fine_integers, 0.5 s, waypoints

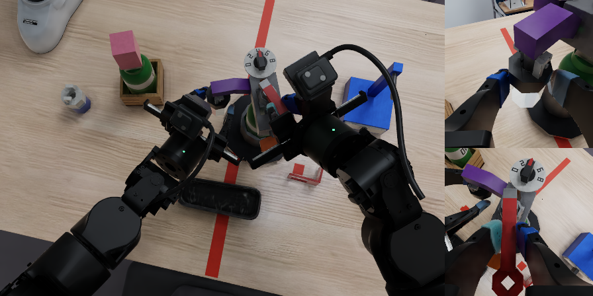R 316 -31 218, 48 43 -76, 68 -74 1, 14. L 336 60 132, 87 -32 -37, -35 -94 -1, 36. Camera 128 11 821, 19 4 -98, 19 -98 0
31579,-3138,21829,-25535,-10035,-9445,1399,33555,6047,13164,24141,-4497,16307,3598

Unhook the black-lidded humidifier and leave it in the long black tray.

30895,-1909,21917,-28244,-4365,-10599,0,31852,5876,13081,25449,-1784,17070,0
